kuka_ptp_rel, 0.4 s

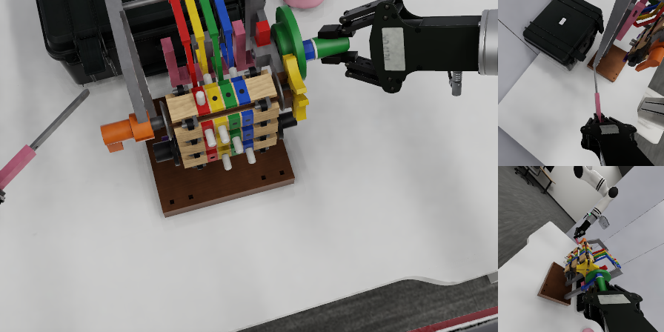R joints 13 90 -111 -72 -55 -47 30, 405 -101 251, 44 82 -37, 64 0 77, 20. L joints -38 -94 91 74 -48 -94 39, 382 270 166, 11 -13 -99, -80 -60 -1, 10. Camera 110 69 822, 32 -9 -94, -27 -96 0

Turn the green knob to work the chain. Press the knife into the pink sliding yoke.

R: GRIP(7.2)
L: PTP_REL {A1 -3.25, A2 1.93, A3 -0.04, A4 -1.34, A5 -2.62, A6 -1.71, A7 5.17}
L: GRIP(0.0)
